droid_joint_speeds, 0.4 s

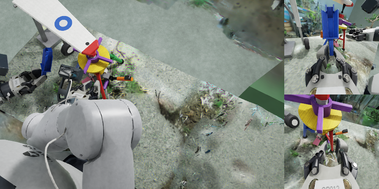R joints -159 117 135 -102 129 47 -71, 393 92 130, 87 1 -49, 12 -97 20, 26. L joints 127 -38 -80 -103 47 -25 35, 341 268 122, 80 -60 5, -59 -76 28, 12. Camera 176 -213 956, 30 17 -94, 48 -88 0

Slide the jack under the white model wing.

[0.02, 0.00, 0.02, -0.03, 0.03, 0.00, -0.03, 0.79, 0.00, 0.00, 0.00, 0.00, 0.00, 0.00, 0.00, 1.00]
